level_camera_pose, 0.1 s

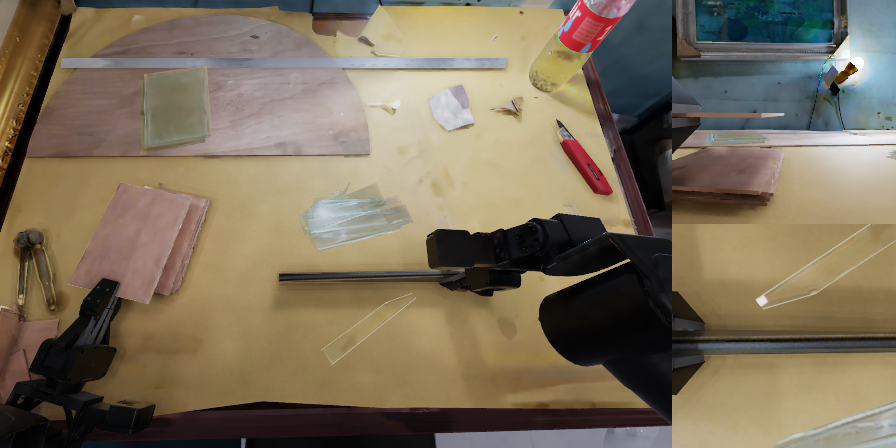R 205 550 105, -26 96 0, -2 -1 100, 18. L -331 500 68, 23 0 97, 0 100 -1, 3. Camera 572, 2 94 33, 100 -2 0
R551637276474596500498499600018 L417625267523500597500600499003

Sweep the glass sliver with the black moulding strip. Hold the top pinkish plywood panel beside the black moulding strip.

R551637276474596500498499600015 L418625266526500597500600499000
